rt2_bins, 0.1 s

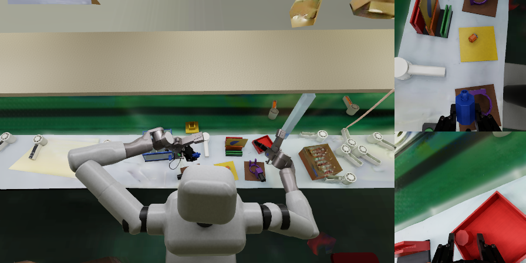R 501 -358 33, 74 20 -64, -20 -84 -50, 36. L 360 35 162, 6 -54 -84, -99 -15 2, 28. Camera -139 25 1234, 52 -1 -85, -1 -100 0

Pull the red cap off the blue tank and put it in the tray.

0 125 128 138 128 129 128 124 128 128 128 128 128 128 255
